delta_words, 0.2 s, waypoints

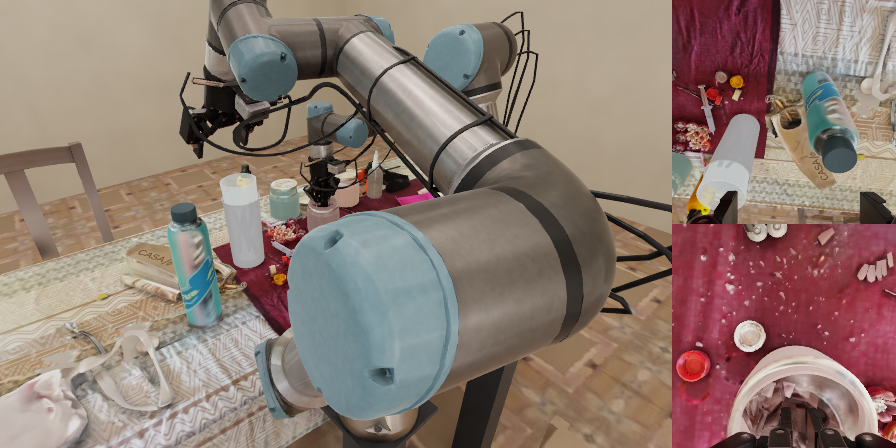R -43 605 1147, 1 100 0, -74 0 -67, 15. L -216 262 730, -30 88 36, -74 2 -67, 87. Camera 688, 0 50 86, 100 0 0

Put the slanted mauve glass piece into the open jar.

R right 8 up 41 near 11 cw 2 close 1
